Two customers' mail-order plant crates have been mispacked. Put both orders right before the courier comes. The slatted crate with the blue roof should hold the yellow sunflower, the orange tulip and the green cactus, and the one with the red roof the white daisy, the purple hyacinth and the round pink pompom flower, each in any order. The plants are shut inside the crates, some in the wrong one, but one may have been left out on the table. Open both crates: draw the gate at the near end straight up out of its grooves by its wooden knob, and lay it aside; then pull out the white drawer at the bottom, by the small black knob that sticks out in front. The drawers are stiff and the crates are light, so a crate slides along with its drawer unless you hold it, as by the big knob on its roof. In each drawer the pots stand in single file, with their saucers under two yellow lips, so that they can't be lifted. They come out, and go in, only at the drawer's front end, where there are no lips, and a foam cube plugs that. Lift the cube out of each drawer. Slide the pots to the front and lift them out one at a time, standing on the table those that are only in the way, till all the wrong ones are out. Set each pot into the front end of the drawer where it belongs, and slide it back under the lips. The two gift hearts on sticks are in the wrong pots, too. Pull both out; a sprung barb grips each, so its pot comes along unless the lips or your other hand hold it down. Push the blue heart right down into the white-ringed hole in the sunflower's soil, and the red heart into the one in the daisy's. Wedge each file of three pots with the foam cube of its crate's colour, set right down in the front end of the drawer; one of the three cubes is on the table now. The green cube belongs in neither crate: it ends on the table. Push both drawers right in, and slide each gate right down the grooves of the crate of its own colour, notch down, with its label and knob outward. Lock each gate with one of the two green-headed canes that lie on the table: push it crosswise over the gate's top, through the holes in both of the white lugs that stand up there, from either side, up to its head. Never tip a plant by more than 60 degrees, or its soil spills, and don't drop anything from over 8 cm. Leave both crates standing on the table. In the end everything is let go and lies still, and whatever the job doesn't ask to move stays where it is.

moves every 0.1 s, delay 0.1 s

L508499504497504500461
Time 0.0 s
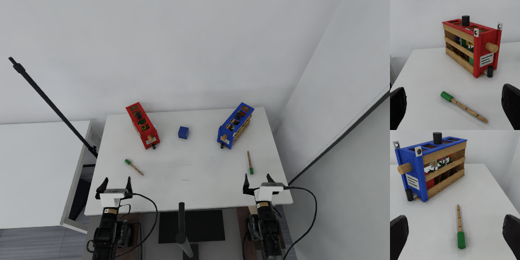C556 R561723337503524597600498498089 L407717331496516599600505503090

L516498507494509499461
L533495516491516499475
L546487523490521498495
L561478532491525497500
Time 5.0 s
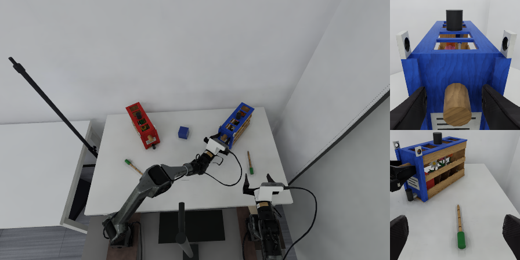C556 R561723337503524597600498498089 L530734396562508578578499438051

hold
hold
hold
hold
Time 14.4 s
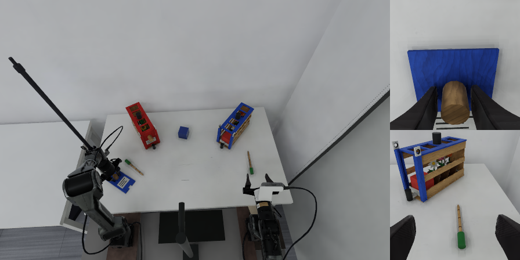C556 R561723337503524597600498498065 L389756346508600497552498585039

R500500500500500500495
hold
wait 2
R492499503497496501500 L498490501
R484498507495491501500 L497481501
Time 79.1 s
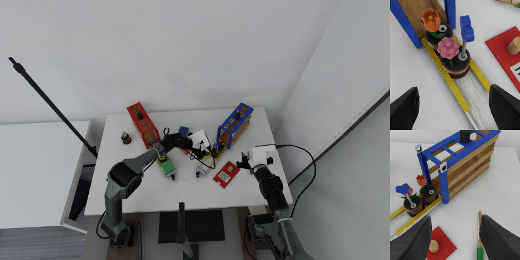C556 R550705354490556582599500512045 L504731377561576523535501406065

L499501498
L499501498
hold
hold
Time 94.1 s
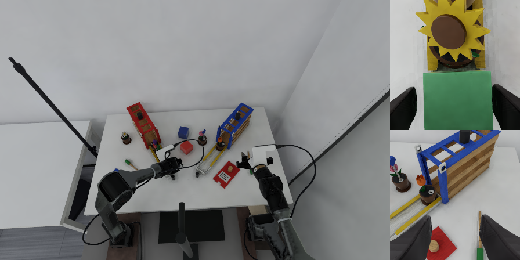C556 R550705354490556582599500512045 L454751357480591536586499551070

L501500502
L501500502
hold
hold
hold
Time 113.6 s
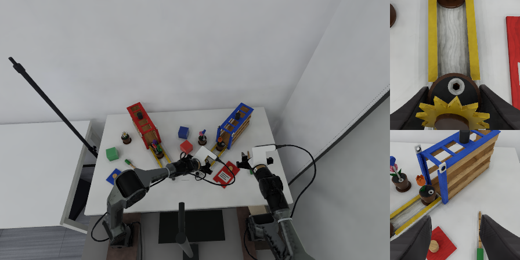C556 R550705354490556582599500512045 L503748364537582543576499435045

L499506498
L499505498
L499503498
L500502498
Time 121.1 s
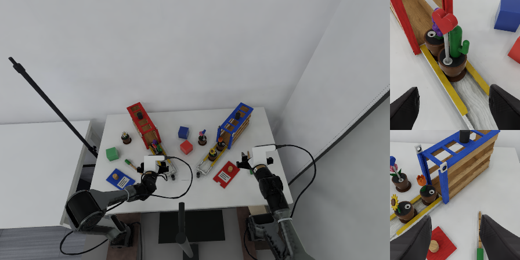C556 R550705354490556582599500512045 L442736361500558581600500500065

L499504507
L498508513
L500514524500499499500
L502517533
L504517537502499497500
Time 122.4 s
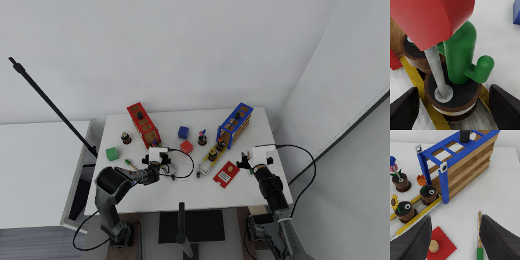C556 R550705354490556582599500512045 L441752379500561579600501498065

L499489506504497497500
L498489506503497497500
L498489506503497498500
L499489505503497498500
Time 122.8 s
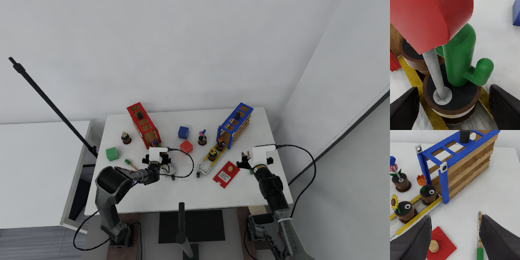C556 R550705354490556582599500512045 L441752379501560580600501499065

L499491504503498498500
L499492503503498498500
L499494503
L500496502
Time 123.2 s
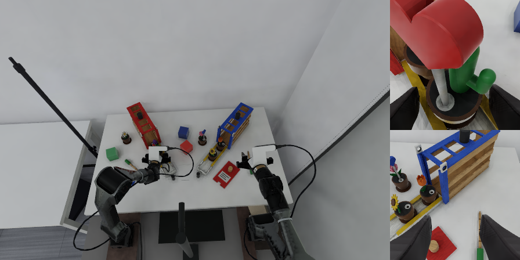C556 R550705354490556582599500512045 L441751380500559581600500501065

L500498501
hold
hold
hold
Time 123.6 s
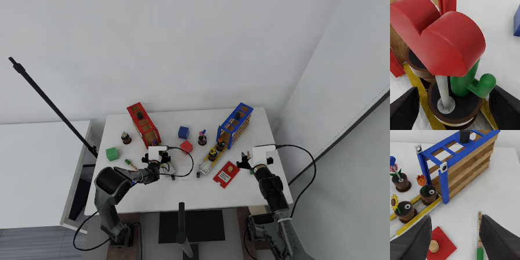C556 R550705354490556582599500512045 L441750380500558581600499501065

hold
L501500500500501501477
L501500500500501501477
L501500500500501501488
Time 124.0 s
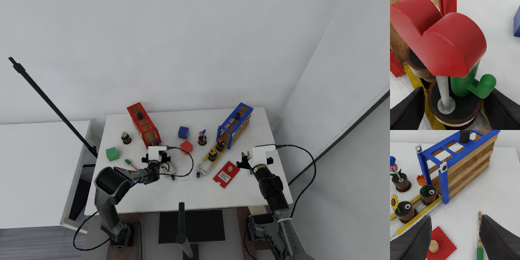C556 R550705354490556582599500512045 L441750380499558581600499502050

hold
hold
hold
L505500492
L510500484
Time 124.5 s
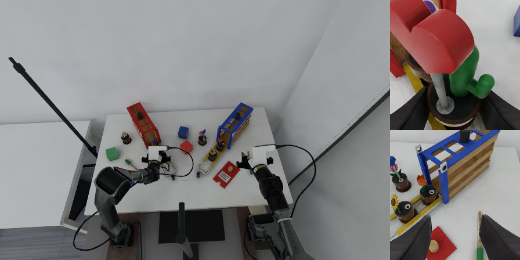C556 R550705354490556582599500512045 L441750380500558581600499501045

L514501475
L515502468
L515502465499499499500
L514502465
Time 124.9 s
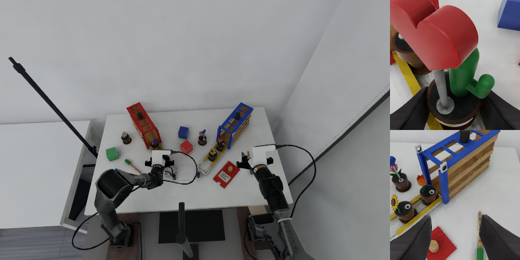C556 R550705354490556582599500512045 L447750374501558582600499500045

L513503465
L512503466
L509502471
L506502476
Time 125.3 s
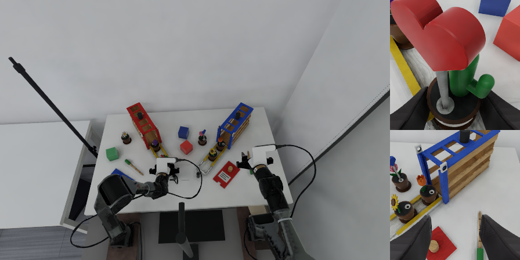C556 R550705354490556582599500512045 L454750363502558581600498499045

L501502485
L497503491
L495504495
L495505496
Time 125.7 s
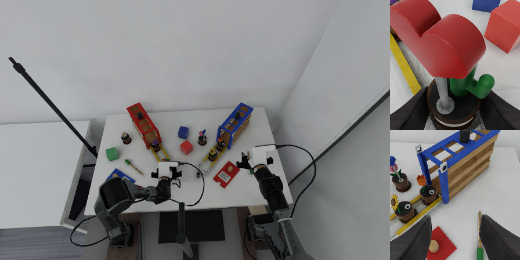C556 R550705354490556582599500512045 L456749360501557582600497500045

L495505496
L495505496
L495505497
L497504498
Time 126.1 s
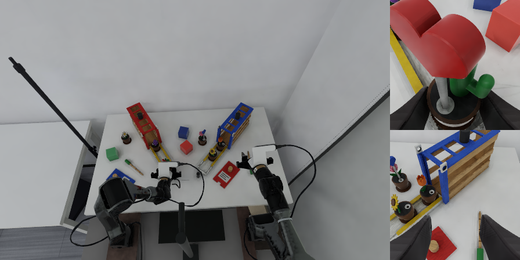C556 R550705354490556582599500512045 L455749359501557582600498500045

L498503498
L498502499
L498502499
L499502500
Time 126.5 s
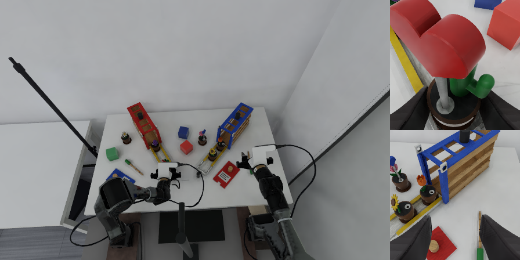C556 R550705354490556582599500512045 L455749359500558582600499500045

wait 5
L500491500501500498500
L500483500502500495500
L503471500504501492500
L506464501506503489500
L528470503505511491500
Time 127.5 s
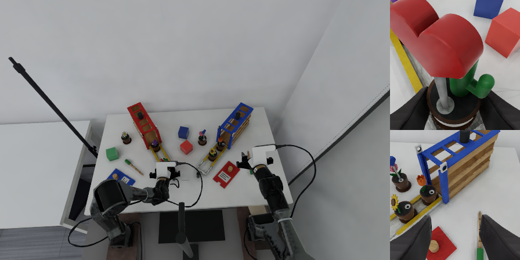C556 R550705354490556582599500512045 L455744359503555583600493501045

L550479504503519494500
L571484502503527497500
L583483501504532498500
L586484496505534500500
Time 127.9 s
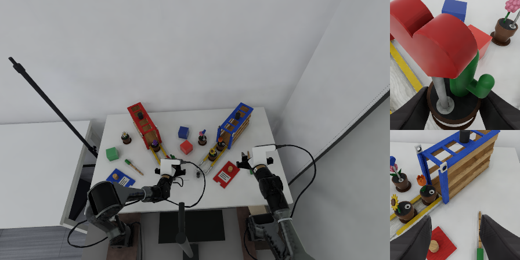C556 R550705354490556582599500512045 L468739361521552583598488484045

L586484491505535502500
L578486488505533503500
L570488488505531504500
L552497493504523504500
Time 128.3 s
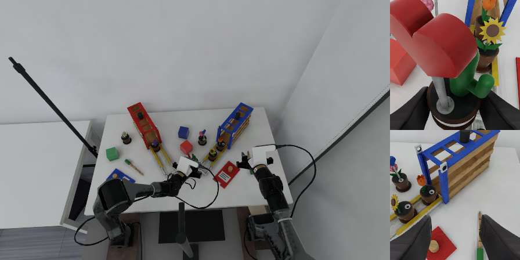C556 R550705354490556582599500512045 L492738360546551572586492450045

L538504498502516505500
L523506503501508503500
L514504506500504502500
L510495506
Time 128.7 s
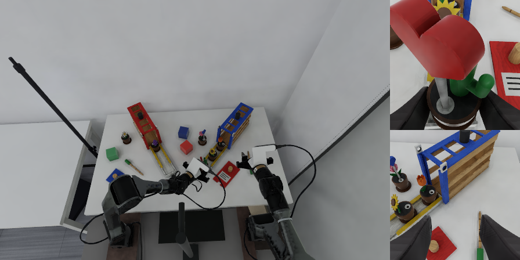C556 R550705354490556582599500512045 L502745358553556563577498436045

L509487506502501497500
L507486504502501497500
L507486503502501497500
L507486503502500497500
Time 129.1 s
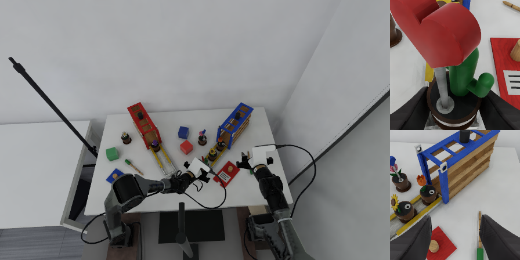C556 R550705354490556582599500512045 L502746359553557562577499436045

L506486503502500497500
L505487503502500497500
L503489503
L502490502
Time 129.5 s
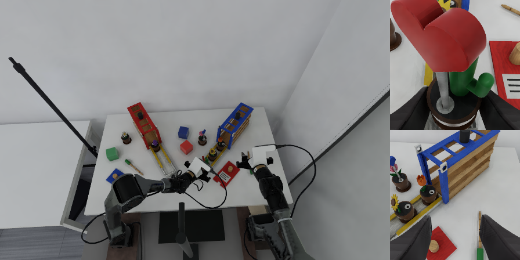C556 R550705354490556582599500512045 L503745360554556563576499435045

L502492501
L501494501
L500497500
hold
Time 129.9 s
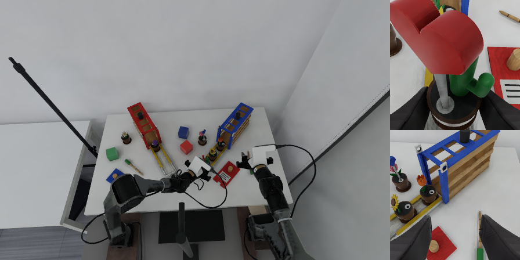C556 R550705354490556582599500512045 L504743360555555563576498435045

hold
hold
hold
L499505503
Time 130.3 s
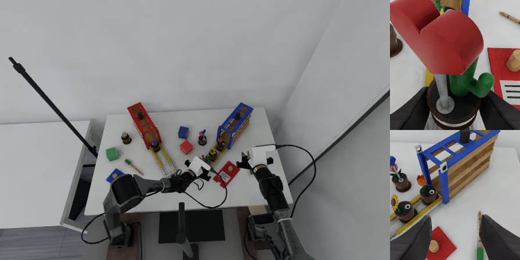C556 R550705354490556582599500512045 L504743360555554563576498436045

L499509506499499501500
L500511506
L500514507499499503500
L501511504
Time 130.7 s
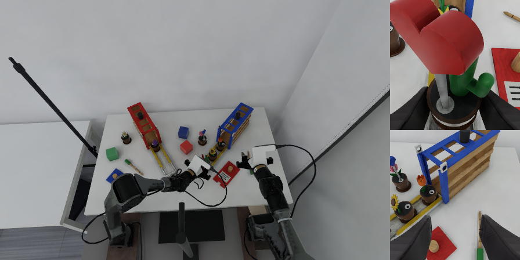C556 R550705354490556582599500512045 L503744362554555564577498437045

L501508502
L501510500
L501513499498500502500
L501516500498500502500
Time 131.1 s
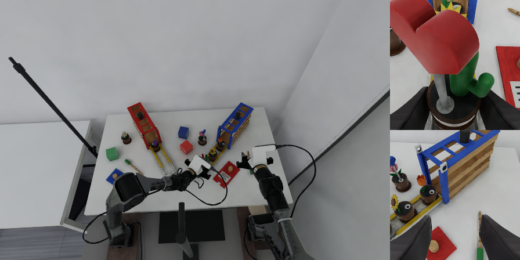C556 R550705354490556582599500512045 L503746363553556564578499437045

L501516500498500502500
L501512500
L501508500
L501504499
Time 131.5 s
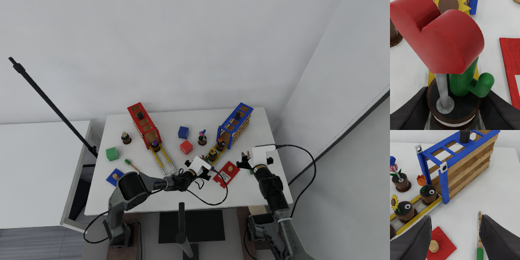C556 R550705354490556582599500512045 L503749363551558563578499437045

L501504499
L501504499
L501504500
L501503500
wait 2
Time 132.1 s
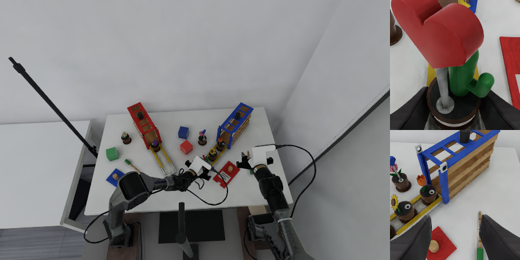C556 R550705354490556582599500512045 L504750363551558563578499437045

hold
hold
L502502503
L505503506
L510503512
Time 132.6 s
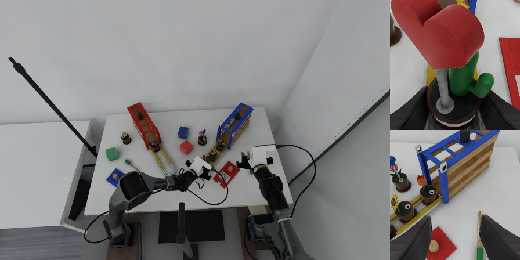C556 R550705354490556582599500512045 L504750363552558563578499437045

L514502516
L515502517
L514502516
L511502513
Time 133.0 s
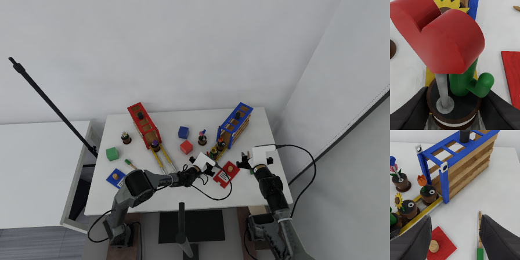C556 R550705354490556582599500512045 L509750369553557563577500436045

L509502510
L504502505
L501502501
L499502499
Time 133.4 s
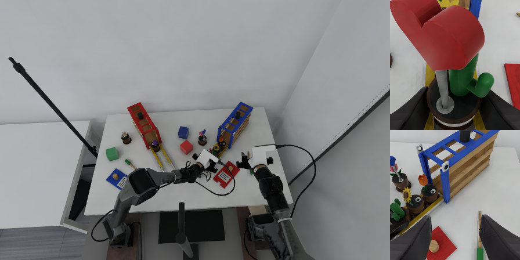C556 R550705354490556582599500512045 L513750372552557563577500436045

L498502499
L498502499
L499502499
L499502499
L498502499
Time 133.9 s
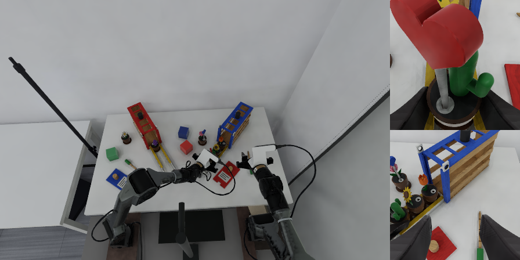C556 R550705354490556582599500512045 L513750372552557563577500436045

L498502499
L498502498
L498502498
L499502499
L499501499
L499501499
L499501499
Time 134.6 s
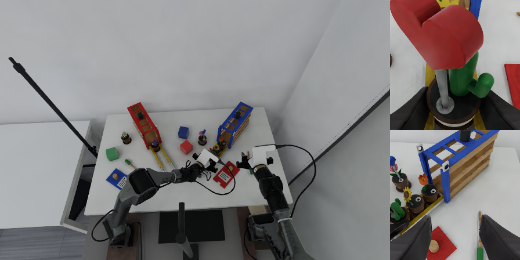C556 R550705354490556582599500512045 L513750372552558563577500436045

L499501499
hold
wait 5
L499501499500500501521
L499501499500500501521
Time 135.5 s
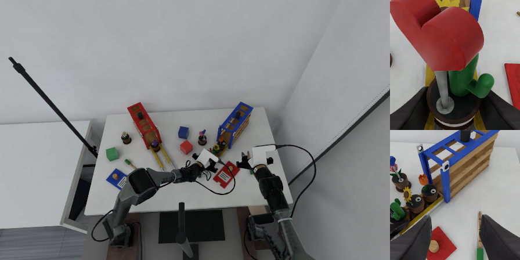C556 R550705354490556582599500512045 L512750372552558562577499436049

L501498501501500500512
L503494503
L503494503
L503495503
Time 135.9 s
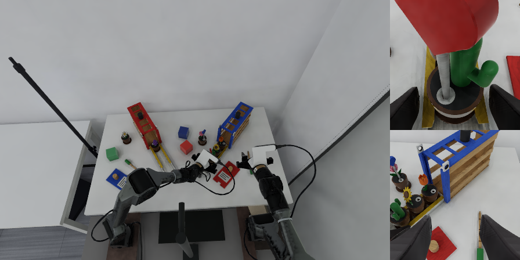C556 R550705354490556582599500512045 L511752371551560561577499437065

L498489496
L493485489
L483477478
L476471468
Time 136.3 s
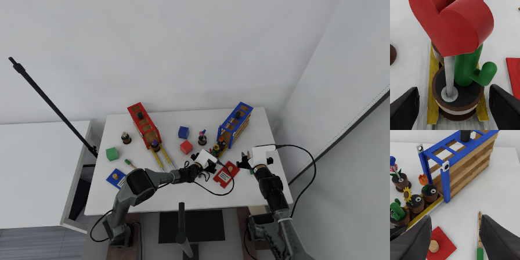C556 R550705354490556582599500512045 L510749370551559563578500437065

L463469477499499500500
L452469490498496499500
L441477507495493499500
L432486520493490500500
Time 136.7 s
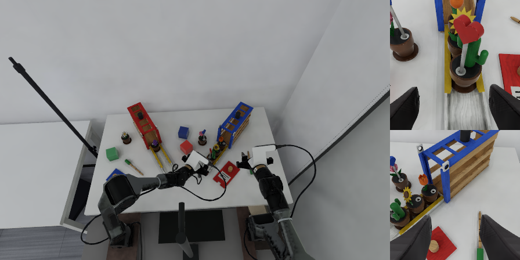C556 R550705354490556582599500512045 L498737364551557565580498440065

L426493521491489501500
L424497517491489501500
L423501508490489502500
L422504503490488503500
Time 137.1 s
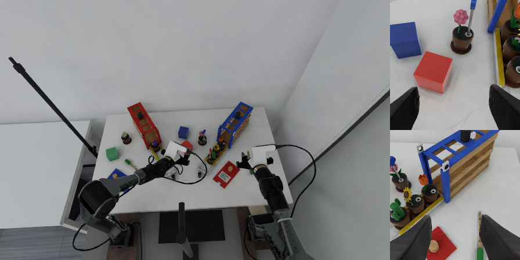C556 R550705354490556582599500512045 L472730372542560568588493453065

L421508495489487504500
L421511490488486504500
L422514483487485504500
L423517478486484504500
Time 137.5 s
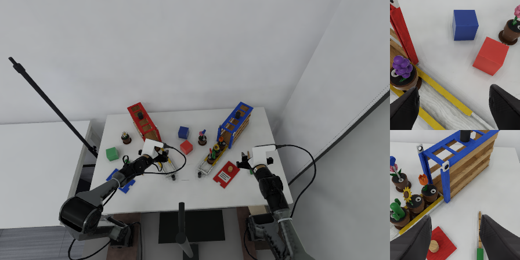C556 R550705354490556582599500512045 L445727371530565570594491469065

L422518481485481505500
L421518486483479505500
L426514506483479505500
L432509525484480504500
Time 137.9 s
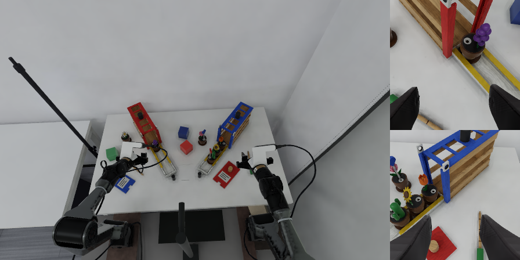C556 R550705354490556582599500512045 L418728365510573567599494491065

L446507547488485503500
L456512558489488502500
L467518555490492501500
L474521548491494501500
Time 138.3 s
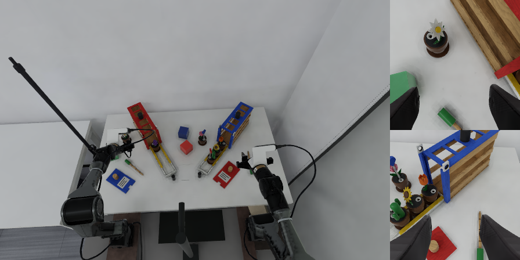C556 R550705354490556582599500512045 L400726380496579561600498509065

L482521533492496500500
L487519523493497499500
L493515511495498499500
L497512504496499499500
